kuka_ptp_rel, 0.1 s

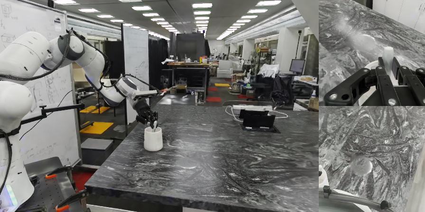R joints 43 54 -24 -81 -35 98 -51, 626 61 131, -5 -89 -45, -100 5 2, 19. Camera 54 -767 514, 57 78 -27, 81 -59 0

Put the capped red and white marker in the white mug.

PTP_REL {A1 -0.02, A2 -0.01, A3 0.02, A4 0.07, A5 -0.01, A6 -0.06, A7 -0.03}
GRIP(0.1)
